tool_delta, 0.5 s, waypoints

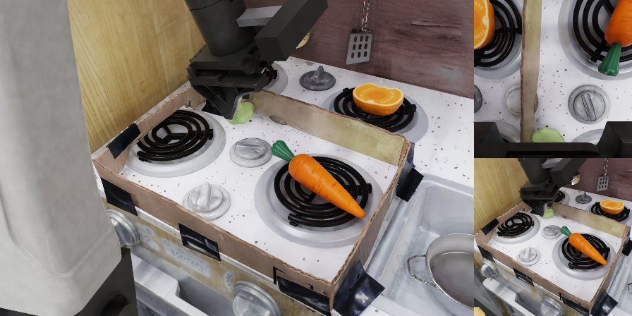R -24 303 464, 32 95 2, -54 20 -82, 38. Camera 340, -4 65 76, 100 7 0

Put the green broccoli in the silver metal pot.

R500488487505498502462
